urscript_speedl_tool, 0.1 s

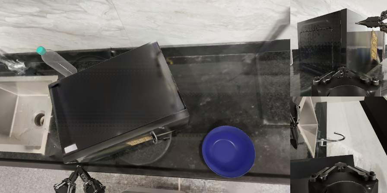R -349 680 -43, -67 0 74, 5 -100 4, 0. L -409 800 -52, 52 1 85, 85 0 -52, 0. Camera 885, -17 95 27, 98 17 0

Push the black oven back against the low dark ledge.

speedl(in_tool([0.001, 0.003, 0.009, -0.01, -0.04, -0.18]), a=5) # right
rq_move(255) # right
speedl(in_tool([-0.001, 0.066, 0.055, 0.12, 0.02, 0.02]), a=5) # left
rq_move(255) # left
